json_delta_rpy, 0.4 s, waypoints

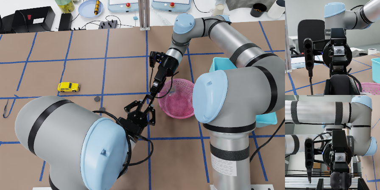R 462 -27 188, -87 49 0, -1 0 -100, 47. L 435 -11 187, 87 -49 -1, -49 -87 0, 25. Camera 167 -10 806, 42 4 -91, -2 -100 -5

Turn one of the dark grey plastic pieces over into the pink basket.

{"right": {"position": {"x": -5.1, "y": 3.6, "z": 0.0}, "grip": 0.49}, "left": {"position": {"x": 7.8, "y": -4.5, "z": 0.8}, "rotation": {"roll": -0.1, "pitch": -0.1, "yaw": -0.1}, "grip": 0.00}}
